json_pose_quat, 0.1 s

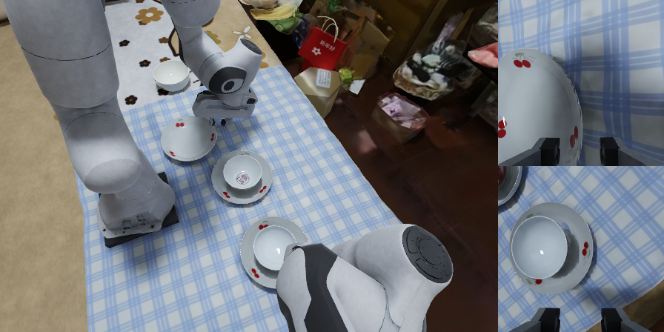R 329 25 167, -18 14 -97, 75 -63 -23, 31. L 276 580 66, -42 0 -91, 91 0 -42, 31. Camera 151 -3 774, 19 47 -86, 93 -37 0
{"right": {"position": [0.329, 0.025, 0.167], "rotation": [0.102, -0.900, -0.420, 0.052], "gripper": 0.031}, "left": {"position": [0.276, 0.580, 0.066], "rotation": [0.153, -0.690, -0.691, 0.152], "gripper": 0.031}}

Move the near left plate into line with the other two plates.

{"right": {"gripper": 0.030}, "left": {"position": [0.275, 0.579, 0.064], "gripper": 0.030}}
